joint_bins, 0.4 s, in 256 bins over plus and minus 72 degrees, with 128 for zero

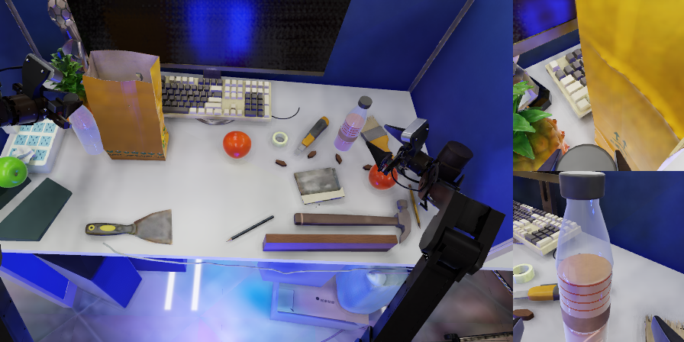R joints -33 131 85 28 -72 -19, 528 -447 121, 76 65 -11, 65 -76 2, 81. L joints 13 124 113 -32 44 34, 573 310 191, 65 -57 -50, -66 -75 1, 32. Camera 0 -5 846, 50 -12 -86, -7 -99 10

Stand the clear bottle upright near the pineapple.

128 128 127 128 128 128 235 128 130 130 128 128 128 169
